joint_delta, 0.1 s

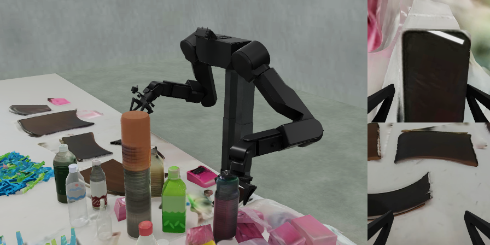R joints 27 20 -24 -127 -30 6 60, 381 -350 139, 71 0 -70, -1 -100 0, 99. L joints -22 -38 3 110 39 32 -69, 358 417 26, 26 11 -96, 37 -93 -1, 99. Torso joints 60. Base. Camera 1203 1429 800, -50 -80 -34, -85 53 0

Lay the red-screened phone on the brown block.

L500500500500503499501491
